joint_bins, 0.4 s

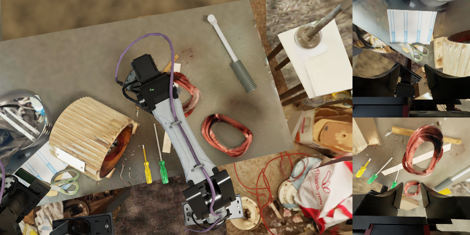R joints 19 113 102 -70 0 -36, 373 -126 142, 16 5 -99, 81 -58 11, 52. L joints 25 55 50 -65 -6 -14, 151 309 145, 27 24 -93, 65 -76 0, 73. Camera 219 -134 923, 14 -1 -99, -14 -99 0

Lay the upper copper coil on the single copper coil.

129 128 127 129 129 127 152 128 128 128 128 128 128 216
